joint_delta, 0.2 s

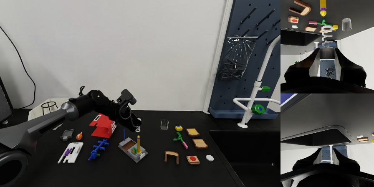R joints -27 22 -7 -6 25 7, 160 -405 102, 73 -43 -53, 51 86 2, 25. L joints -22 123 -112 -39 48 56, 485 -3 196, 40 -71 -58, 88 47 4, 25. Camera -1 -16 531, 92 0 -39, 0 -100 0

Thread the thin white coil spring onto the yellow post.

R500500500500500500499 L500508497485510502475
